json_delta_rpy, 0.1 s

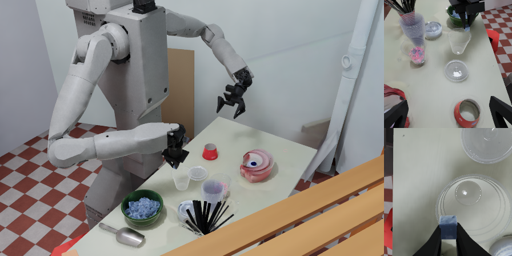R 339 -155 125, -14 14 -98, 98 15 -12, 16. L 412 171 255, 0 -86 -51, -100 0 0, 89. Camera 1080 -1144 1175, -45 69 -56, 84 55 0

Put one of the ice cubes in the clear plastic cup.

{"right": {"position": {"x": 1.4, "y": 0.2, "z": 1.3}, "rotation": {"roll": 0.2, "pitch": -0.3, "yaw": -0.1}, "grip": 0.13}, "left": {"grip": 1.00}}
